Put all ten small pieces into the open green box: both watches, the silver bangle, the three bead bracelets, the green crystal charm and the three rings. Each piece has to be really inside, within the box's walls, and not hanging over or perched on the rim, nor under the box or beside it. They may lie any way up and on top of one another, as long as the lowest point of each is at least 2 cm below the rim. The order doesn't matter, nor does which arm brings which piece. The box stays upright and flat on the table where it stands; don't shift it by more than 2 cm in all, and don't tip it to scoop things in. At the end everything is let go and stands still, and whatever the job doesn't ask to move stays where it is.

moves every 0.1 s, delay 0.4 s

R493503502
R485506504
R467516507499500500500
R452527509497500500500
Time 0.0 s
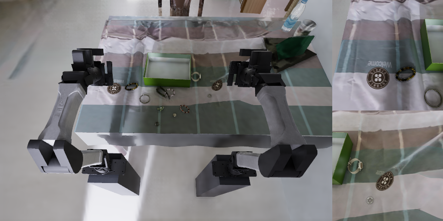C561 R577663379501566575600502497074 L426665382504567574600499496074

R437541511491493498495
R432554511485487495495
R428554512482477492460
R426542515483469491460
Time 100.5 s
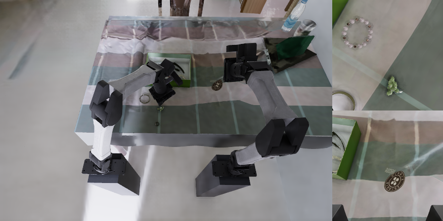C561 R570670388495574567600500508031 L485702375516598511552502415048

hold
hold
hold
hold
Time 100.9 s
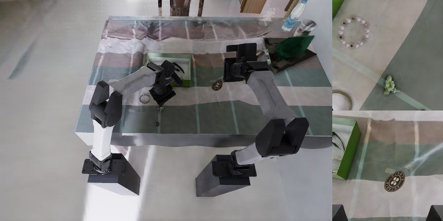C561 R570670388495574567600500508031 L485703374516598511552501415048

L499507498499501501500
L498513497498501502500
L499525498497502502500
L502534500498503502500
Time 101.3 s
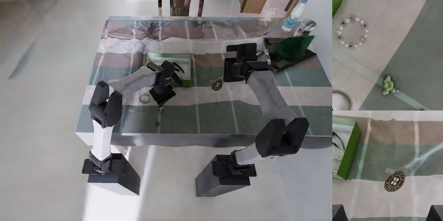C561 R570670388495574567600500508031 L486703373516598511552501414048

L504539501498503502500
L504543501497503503500
L503541500496502503500
L501537500496502504500
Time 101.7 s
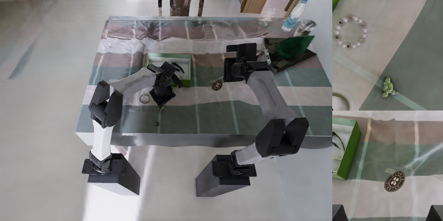C561 R570670388495574567600500508031 L486706374518598511552501414048

L500530499497502503500
L500525500497502503500
L498520498497502503500
L498519498497502503500
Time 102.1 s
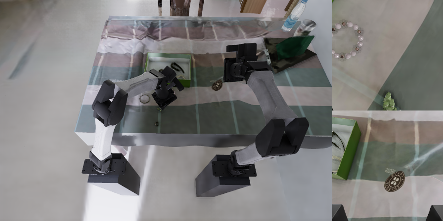C561 R570670388495574567600500508031 L488714375519597512551501414048

L498517498497502503500
L497517497497502504500
L497517497497502504500
L497517497497502504500
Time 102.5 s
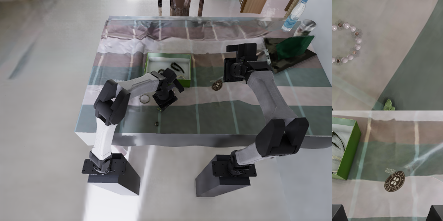C561 R570670388495574567600500508031 L489717376520597513551501414048

L497514498497501503500
L498507499
hold
hold
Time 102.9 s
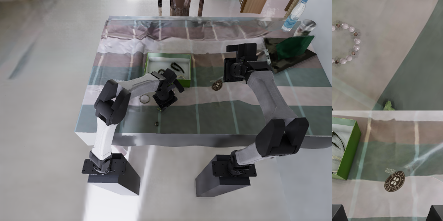C561 R570670388495574567600500508031 L489718376519597512551501414048

hold
hold
hold
L499500500500500501460
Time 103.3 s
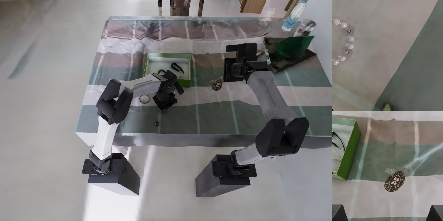C561 R570670388495574567600500508031 L489721375518598510550500413048

L500500500500500501460
L499500501500500501465
L499500501500500501483
L499500501500500501483
L500499501500500500483
hold
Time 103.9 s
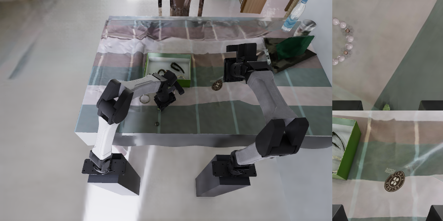C561 R570670388495574567600500508031 L489721375518598509550499413017

hold
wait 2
L501499502
hold
hold
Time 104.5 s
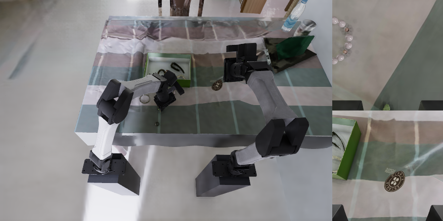C561 R570670388495574567600500508031 L489721375517598509549499413017

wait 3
L500495506
L500489511
L500475525502498499490
L500461538504497497490
L499448554512487489490
L496441562518479483490
L493443558521472480490
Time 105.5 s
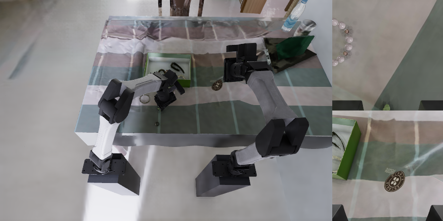C561 R570670388495574567600500508031 L489720376516598507549499413017

L494437555523468477490
L493433557523466475490
L487439557520466476490
L484467559512473483490
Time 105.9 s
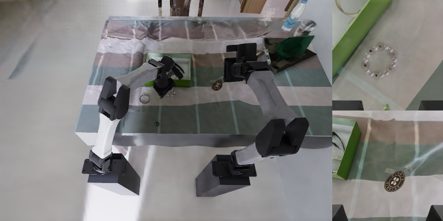C561 R570670388495574567600500508031 L489709392523595521559503419017

L485487561507480489490
L495515561504488494490
L500543554501493497490
L502555540499496499490
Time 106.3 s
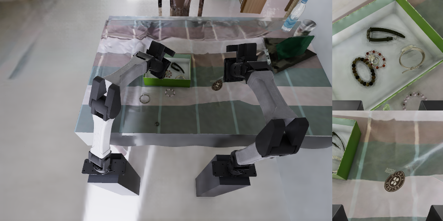C561 R570670388495574567600500508031 L489693413534578553581504442017

L503553531499497499490
L503535523501498498490
L503519522503498497490
L501506518504498497490
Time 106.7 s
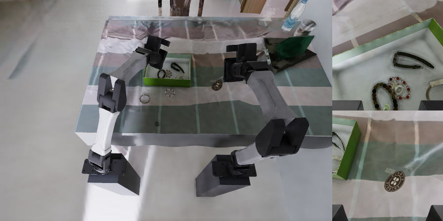C561 R570670388495574567600500508031 L489700433532573560588501452017

L500502515503498497490
L498498511502498498490
L497497508502498498490
L496497505501498498516
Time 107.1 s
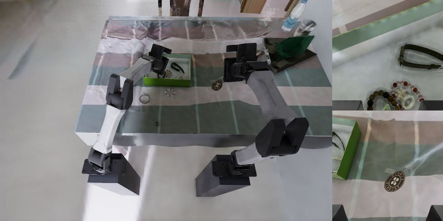C561 R570670388495574567600500508031 L491717438531575559588501452017

L495497504501498498516
L495498504500498498515
L494498503
L495499502
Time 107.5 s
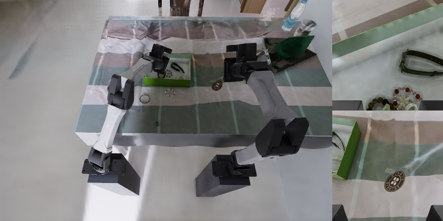C561 R570670388495574567600500508031 L491717441532573560588501452017

L496499501
hold
hold
L502499499
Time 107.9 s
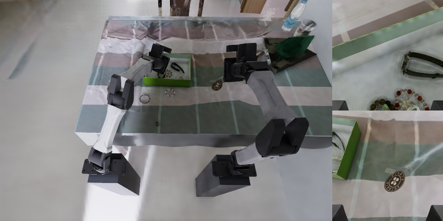C561 R570670388495574567600500508031 L491717441532573561588501453032

L502499499
L501499499
L502499499
hold
